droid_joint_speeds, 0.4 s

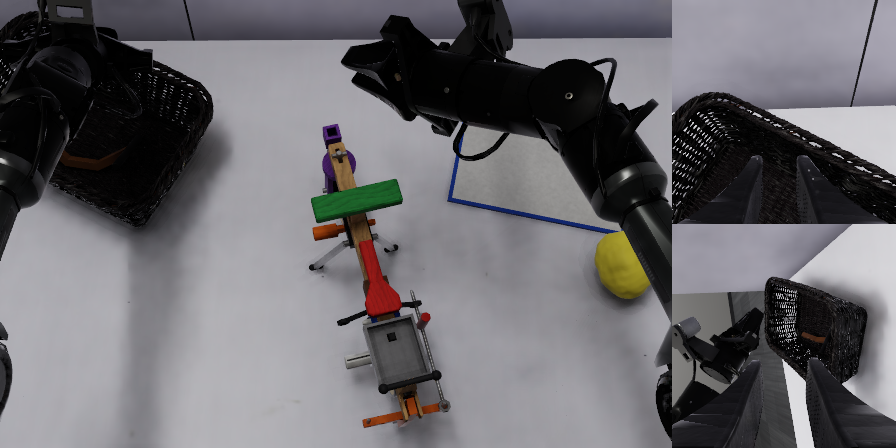R joints 21 114 -97 64 42 7, 482 -7 274, 48 76 -43, -15 -41 -90, 22. L joints -8 114 -93 32 30 -24, 572 292 187, 72 18 -67, 7 -98 -19, 17. Camera 28 14 931, 40 0 -92, 1 -100 0

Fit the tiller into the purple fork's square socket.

[-0.05, 0.04, -0.02, 0.13, -0.07, -0.07, 0.79, 0.05, 0.18, -0.25, -0.46, 0.61, 0.60, 0.83]
